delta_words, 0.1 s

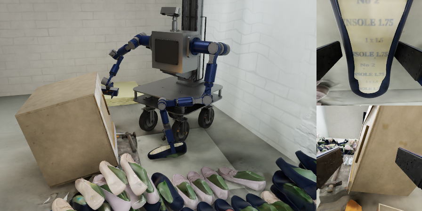R -386 630 1936, 1 -2 -100, -99 -13 -1, 86. L 93 888 1621, 23 97 2, -10 0 99, 86. Camera 960, 0 34 94, 100 0 0

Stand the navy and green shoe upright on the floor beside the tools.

R right 2 near 2 tipnear 1 ccw 1 L down 5 tipaway 0
